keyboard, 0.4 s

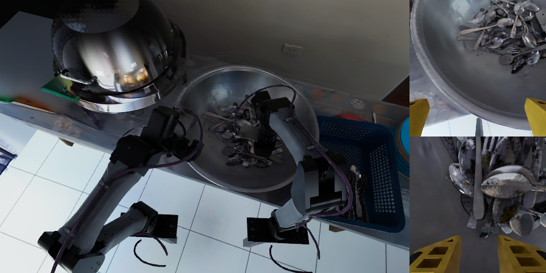R 203 794 359, 8 100 -4, 31 2 95, 31. L -71 663 340, 35 76 55, 84 0 -54, 93. Camera 909, -1 89 46, 100 1 0

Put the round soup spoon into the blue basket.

R> f6
